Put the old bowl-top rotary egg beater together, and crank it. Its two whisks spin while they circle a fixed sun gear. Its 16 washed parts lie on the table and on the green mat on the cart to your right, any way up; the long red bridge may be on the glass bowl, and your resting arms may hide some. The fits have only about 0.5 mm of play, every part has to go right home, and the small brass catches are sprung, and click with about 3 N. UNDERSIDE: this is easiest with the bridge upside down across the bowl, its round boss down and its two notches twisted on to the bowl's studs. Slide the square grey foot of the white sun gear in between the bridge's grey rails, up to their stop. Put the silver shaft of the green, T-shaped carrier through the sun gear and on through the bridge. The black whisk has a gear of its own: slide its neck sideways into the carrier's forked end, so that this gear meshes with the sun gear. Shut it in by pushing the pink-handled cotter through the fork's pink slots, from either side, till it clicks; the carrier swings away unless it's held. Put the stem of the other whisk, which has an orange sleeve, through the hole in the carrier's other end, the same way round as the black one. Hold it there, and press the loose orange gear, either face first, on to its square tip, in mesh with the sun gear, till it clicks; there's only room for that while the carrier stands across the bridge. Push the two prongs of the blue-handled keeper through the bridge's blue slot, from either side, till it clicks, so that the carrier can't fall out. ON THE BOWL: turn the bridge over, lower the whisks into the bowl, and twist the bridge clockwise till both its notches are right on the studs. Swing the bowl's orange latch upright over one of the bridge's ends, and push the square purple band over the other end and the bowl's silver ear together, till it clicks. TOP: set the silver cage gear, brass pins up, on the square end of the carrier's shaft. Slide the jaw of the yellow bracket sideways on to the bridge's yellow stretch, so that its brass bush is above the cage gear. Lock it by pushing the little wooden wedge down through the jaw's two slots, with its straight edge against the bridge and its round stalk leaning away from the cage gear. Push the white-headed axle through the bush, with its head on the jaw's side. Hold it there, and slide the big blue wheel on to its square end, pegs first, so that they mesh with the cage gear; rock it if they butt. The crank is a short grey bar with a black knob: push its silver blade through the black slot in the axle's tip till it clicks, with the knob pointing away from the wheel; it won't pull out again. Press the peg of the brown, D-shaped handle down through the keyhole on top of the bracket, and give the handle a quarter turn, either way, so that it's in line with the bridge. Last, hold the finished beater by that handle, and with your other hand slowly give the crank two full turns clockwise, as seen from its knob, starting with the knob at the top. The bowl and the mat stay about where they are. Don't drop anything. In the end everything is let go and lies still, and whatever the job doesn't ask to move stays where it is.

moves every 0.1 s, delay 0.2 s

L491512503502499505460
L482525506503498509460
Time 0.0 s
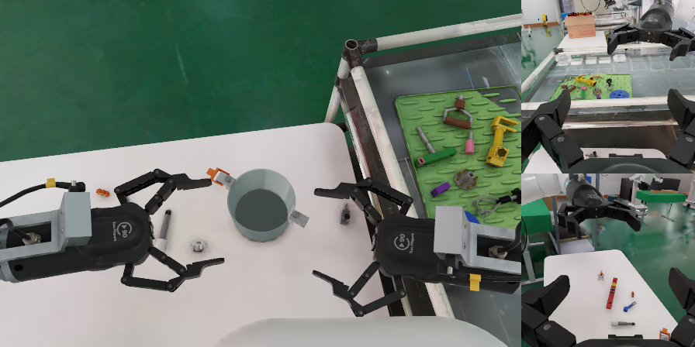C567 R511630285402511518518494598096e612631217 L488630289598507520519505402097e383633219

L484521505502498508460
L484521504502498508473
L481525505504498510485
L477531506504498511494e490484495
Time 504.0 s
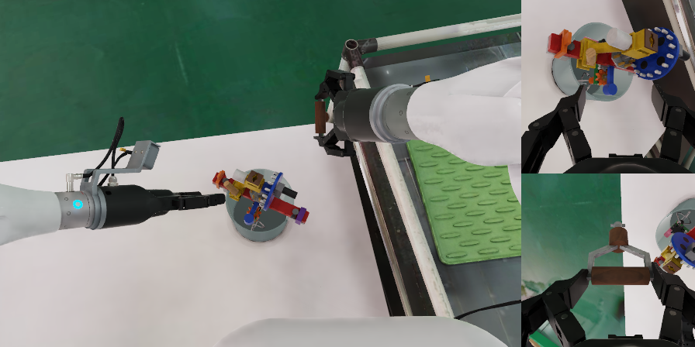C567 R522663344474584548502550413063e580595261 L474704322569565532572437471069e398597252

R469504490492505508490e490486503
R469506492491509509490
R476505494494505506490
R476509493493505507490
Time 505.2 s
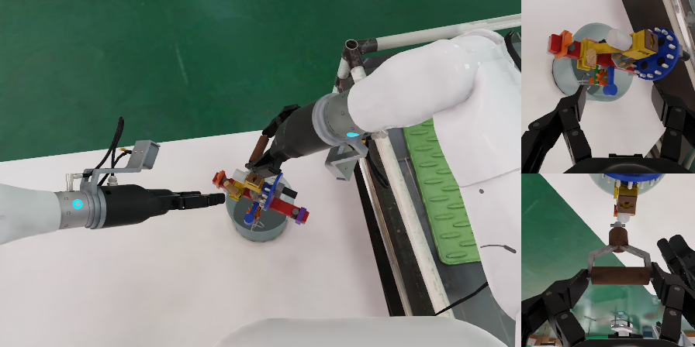C567 R496678335456587523460504408063e563595266 L474704323569565532572437471069e398597252

R496508499
R498510500
R499508501500501500490
R500508501
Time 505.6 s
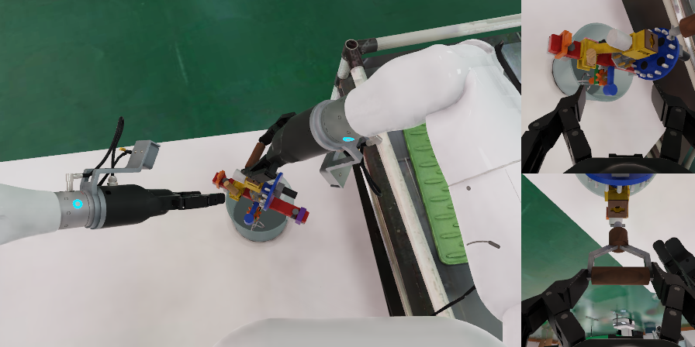C567 R494682334454586521458500409063e561597266 L474704323569565532572437471069e398597252

R500508501
R502509501e500499500
R502507501499500500490e500498500
R502502501
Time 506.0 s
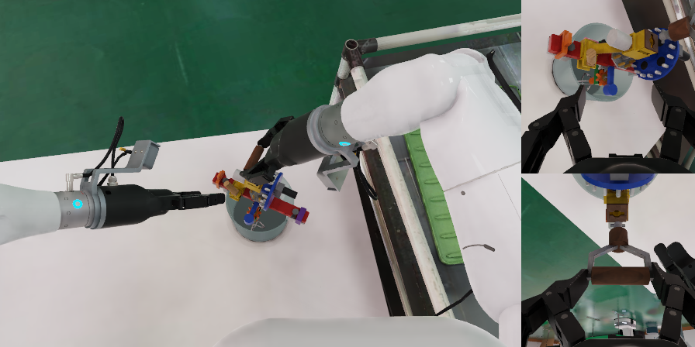C567 R494686334454586521458499409063e561599266 L474704323569565532572437471069e398597252

R499498501
R497498499
R498498500
R498499500
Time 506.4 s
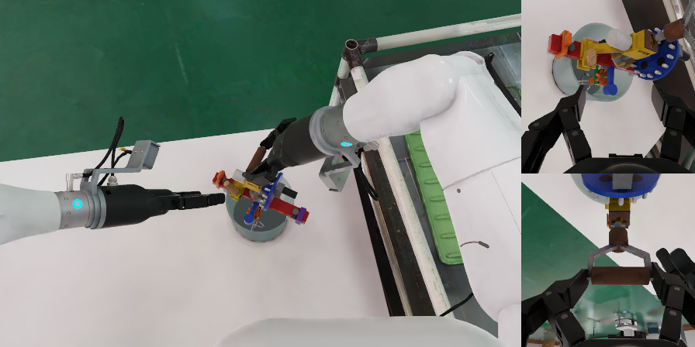C567 R495687334454586520457499410063e561599266 L474704323569565532572437471069e398597252

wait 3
R500501500
R500502499501500501490
R500503499e512506498
R503505500
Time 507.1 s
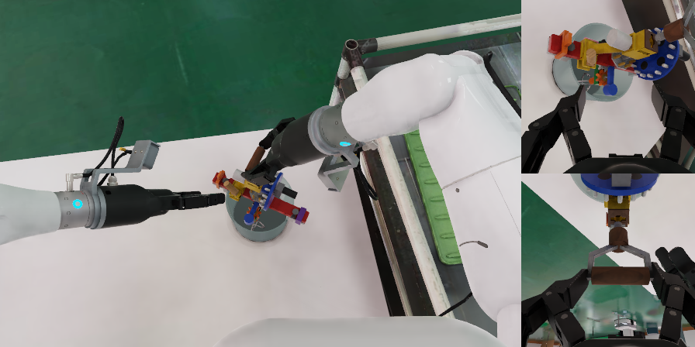C567 R494687334454586520458499409063e561599266 L474704323569565532572437471069e398597252

R502504501
R500504500e506504499
R501504500e506503499
R501503500e506503499
